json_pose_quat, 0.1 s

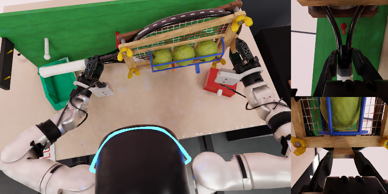R 341 -309 225, 99 15 -1, -1 12 99, 46. L 369 112 172, 87 -48 8, 1 -14 -99, 30. Camera 59 -4 692, 31 -4 -95, -11 -99 0
{"right": {"position": [0.341, -0.309, 0.225], "rotation": [0.490, 0.429, 0.565, 0.507], "gripper": 0.046}, "left": {"position": [0.369, 0.112, 0.172], "rotation": [0.337, -0.379, 0.563, -0.652], "gripper": 0.030}}

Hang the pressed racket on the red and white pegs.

{"right": {"position": [0.358, -0.310, 0.222], "rotation": [0.489, 0.430, 0.565, 0.506], "gripper": 0.001}, "left": {"position": [0.389, 0.112, 0.169], "rotation": [0.335, -0.380, 0.565, -0.651], "gripper": 0.000}}
